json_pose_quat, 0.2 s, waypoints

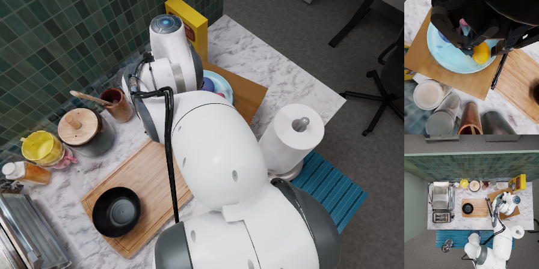R 547 -312 171, 0 2 -100, -64 77 1, 57. Camera 207 -92 938, 26 -24 -94, -71 -70 -1
{"arm": {"position": [0.547, -0.312, 0.171], "rotation": [0.004, -0.342, 0.940, 0.008], "gripper": 0.057}}

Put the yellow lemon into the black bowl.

{"arm": {"position": [0.540, -0.305, 0.201], "rotation": [0.002, -0.342, 0.940, 0.000], "gripper": 0.016}}
